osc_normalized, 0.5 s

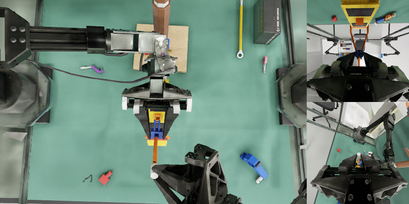R -206 12 339, 29 83 -48, 87 -1 50, 13. L -123 16 214, -87 2 -50, -2 -100 1, 26. Camera -154 8 795, 17 3 -98, 1 -100 -3

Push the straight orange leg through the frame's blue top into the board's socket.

[-0.042, -0.001, 0.055, 0.000, 0.000, 0.000, 0.99, 0.000, 0.000, 0.000, 0.000, 0.000, 0.000, 0.64]
